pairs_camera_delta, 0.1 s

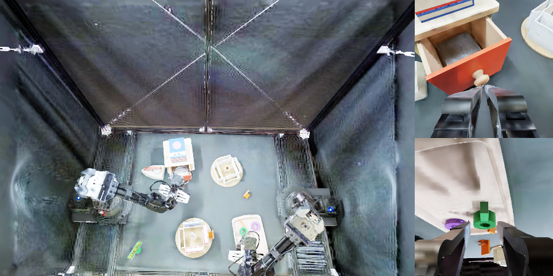R 172 498 1100, 7 -23 97, -99 -15 4, 30. L -136 241 1211, 24 -27 93, 93 33 -14, 0. Camera 1256, 2 -44 -90

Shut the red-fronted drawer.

R: position x=+0 y=+0 z=+0 grip=-1 | L: position x=-1 y=-19 z=+5 rotation rx=+0.2 ry=+0.6 rz=+0.8
